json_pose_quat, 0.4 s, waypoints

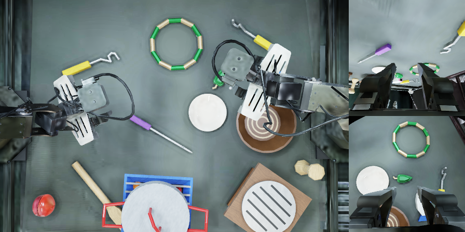R 107 -156 145, 30 34 -89, 89 -44 13, 37. L 50 161 92, 22 -52 -83, 92 40 0, 40. Camera -2 -3 844, 3 -1 -100, 0 -100 1
{"right": {"position": [0.107, -0.156, 0.145], "rotation": [0.062, -0.818, -0.527, -0.222], "gripper": 0.037}, "left": {"position": [0.050, 0.161, 0.092], "rotation": [0.246, 0.525, 0.799, -0.163], "gripper": 0.040}}

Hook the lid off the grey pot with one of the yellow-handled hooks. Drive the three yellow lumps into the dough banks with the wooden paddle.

{"right": {"position": [0.207, -0.236, 0.072], "rotation": [0.042, -0.875, -0.474, -0.092], "gripper": 0.036}, "left": {"position": [-0.009, 0.165, 0.087], "rotation": [0.155, 0.328, 0.919, -0.154]}}
